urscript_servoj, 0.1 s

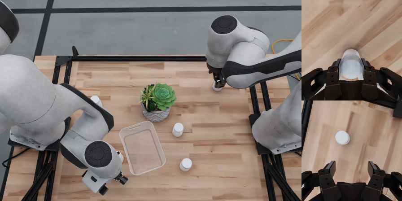R joints -36 -24 -3 -167 -11 137 94, 181 -221 166, 3 -14 -99, -97 -26 1, 60. L joints -14 5 -10 -165 2 170 51, -180 167 68, -1 0 -100, 62 79 0, 35. Camera -318 24 1052, 41 1 -91, 1 -100 -1
servoj([-0.6261, -0.4223, -0.0575, -2.9219, -0.1870, 2.3890, 1.6475]) # right
rq_move(75) # right
servoj([-0.2436, 0.0905, -0.1795, -2.8761, 0.0355, 2.9628, 0.8870]) # left
rq_move(149) # left

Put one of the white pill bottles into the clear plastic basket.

servoj([-0.7473, -0.3391, -0.2043, -3.0258, -0.2608, 2.6547, 1.4818]) # right
servoj([-0.2520, 0.0888, -0.1547, -2.8819, 0.0954, 2.9692, 0.8354]) # left
rq_move(254) # left
